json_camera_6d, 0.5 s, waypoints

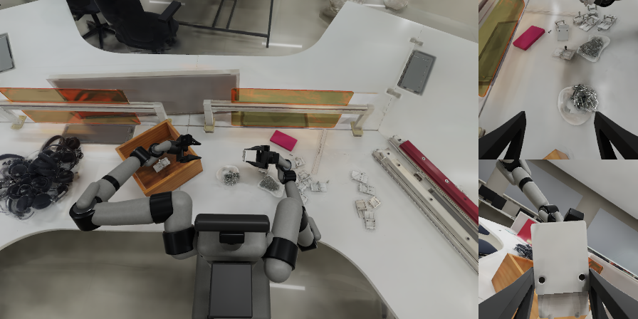R 32 -18 1089, -91 -8 -40, 10 -100 -2, 45. L -178 -38 1129, 84 11 53, 8 94 -32, 61. Camera 1229, 2 -48 -88
{"right": {"position": [0.032, -0.018, 1.089], "rotation": [0.400, 0.059, -0.915, 0.097, -0.995, -0.021], "gripper": 0.045}, "left": {"position": [-0.178, -0.038, 1.129], "rotation": [0.536, -0.309, -0.786, 0.080, 0.945, -0.318], "gripper": 0.061}}

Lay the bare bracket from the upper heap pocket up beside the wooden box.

{"right": {"position": [0.032, -0.018, 1.089], "rotation": [0.399, 0.059, -0.915, 0.097, -0.995, -0.022], "gripper": 0.000}, "left": {"position": [-0.062, -0.028, 1.111], "rotation": [0.039, -0.074, -0.997, -0.074, 0.994, -0.076], "gripper": 0.063}}
